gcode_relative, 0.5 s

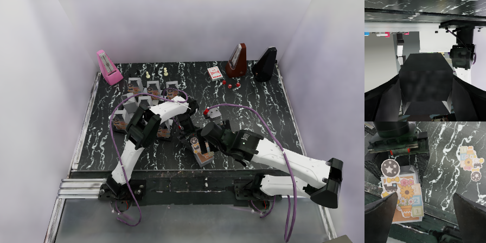R 175 -96 187, 63 24 -74, 34 -94 -2, 83. L 172 -49 99, -71 -37 -60, 45 -89 3, 62. Camera -157 -3 956, 48 3 -88, 0 -100 -3

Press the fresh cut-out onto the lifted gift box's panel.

T1 G91 G1 X0.7 Y3.4 Z-11.4 A-2.3 B1.5 C0.2 S82.5
T2 G91 G1 X0.0 Y0.0 Z0.0 A0.0 B0.0 C0.0 S58.1
